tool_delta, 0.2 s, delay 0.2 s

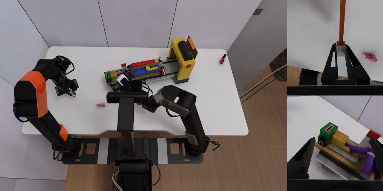R -121 769 501, -64 16 75, 71 -22 66, 97. L -359 820 428, 5 100 3, 89 -5 45, 13. Camera 896, 2 89 46, 100 -2 0

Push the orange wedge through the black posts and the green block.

R501519492512508486501 L466549491498502514487
